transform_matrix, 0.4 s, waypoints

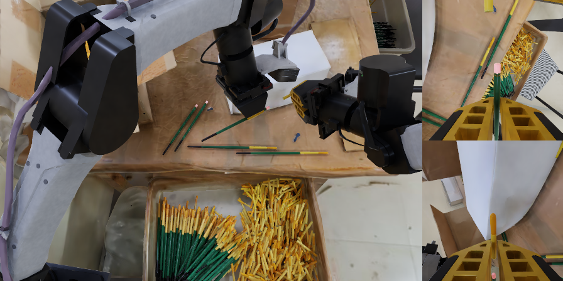R 402 -78 120, 57 63 -53, -43 -32 -84, 4. L 351 9 125, -33 -24 -91, -75 -52 41, 5. Camera 58 5 651, 39 12 -91, 14 -99 -7
right matrix: 0.702 -0.432 0.567 0.402 -0.706 -0.317 0.633 -0.078 -0.093 -0.844 -0.528 0.120; gripper: 0.004
left matrix: 0.574 -0.751 -0.326 0.351 -0.819 -0.522 -0.240 0.009 0.010 0.405 -0.914 0.125; gripper: 0.005

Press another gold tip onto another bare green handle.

right matrix: 0.679 -0.445 0.583 0.395 -0.726 -0.287 0.625 -0.069 -0.111 -0.848 -0.518 0.111; gripper: 0.000
left matrix: 0.598 -0.729 -0.334 0.358 -0.802 -0.537 -0.263 0.009 0.012 0.425 -0.905 0.117; gripper: 0.000
